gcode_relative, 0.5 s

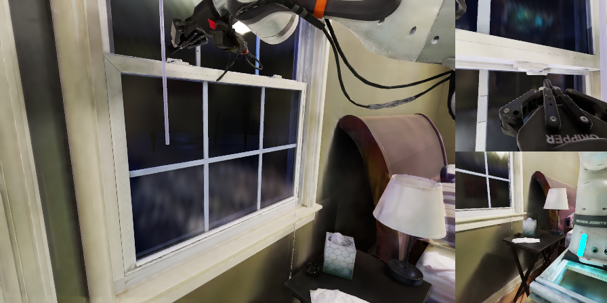R 806 234 832, 85 31 -42, -34 94 0, 0. Camera 224 542 680, 74 -65 -20, -66 -75 1

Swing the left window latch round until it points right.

G91 G1 X5.1 Y-0.1 Z-3.9
